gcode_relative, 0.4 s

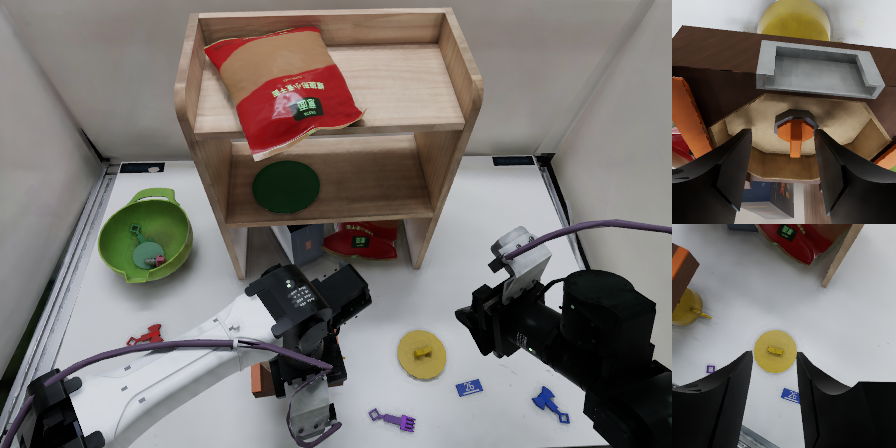R 236 -192 281, 74 45 -51, 52 -85 0, 35. L 224 52 155, 0 -2 -100, -25 97 -2, 51. Camera 0 11 831, 56 -2 -83, -1 -100 2

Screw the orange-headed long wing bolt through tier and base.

T1 G91 G1 X0.0 Y0.0 Z0.0 A0.0 B0.0 C0.0 S35.8
T2 G91 G1 X-1.2 Y-1.2 Z-0.2 A-0.1 B0.1 C0.1 S54.4
